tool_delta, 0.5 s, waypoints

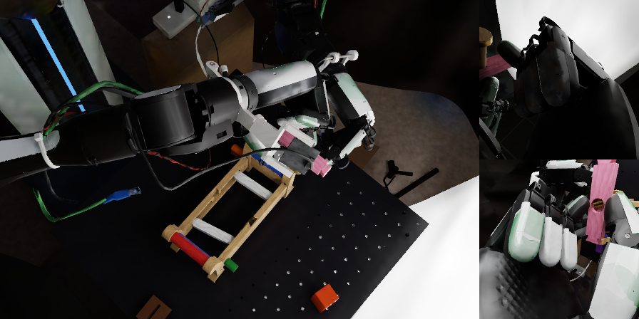R 88 642 300, 21 97 -14, -64 3 -77, 18, tips 38 93 69, 39 50 73, 24 75 5, 40 72 -8, 55 70 -19. L 96 683 310, -60 -20 -78, 80 -2 -61, 32, tips 17 -102 82, 18 -43 83, 14 -73 18, 31 -73 7, 48 -74 -3. Camera 913, 0 91 41, 100 0 0

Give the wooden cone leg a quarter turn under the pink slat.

R500500500500500500482t500501500i500500500m500500499l500500500 L500497511502498498506t500501500i500499500m500500500r500500500
